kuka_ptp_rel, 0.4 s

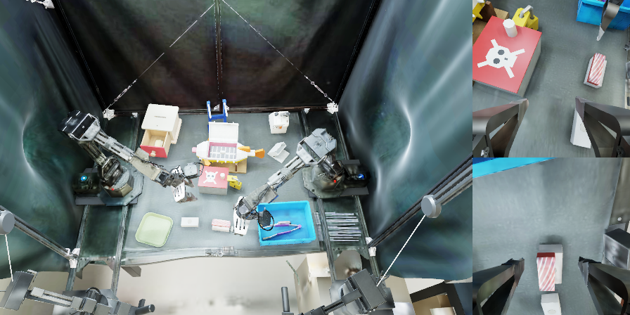R joints 31 20 4 -9 56 -133, -218 -45 69, 3 20 -98, -98 18 1, 57. L joints -25 -13 44 32 29 -61, -99 121 124, 2 -60 -80, -98 -17 11, 58. Camera -690 -14 1340, 53 -3 -85, -4 -100 1

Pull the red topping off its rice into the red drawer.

R: PTP_REL {A1 0.04, A2 0.12, A3 -0.31, A4 0.01, A5 0.20, A6 0.01}
R: GRIP(58.0)
L: PTP_REL {A1 -3.62, A2 6.29, A3 -2.53, A4 13.46, A5 -5.89, A6 -6.96}
L: GRIP(58.2)
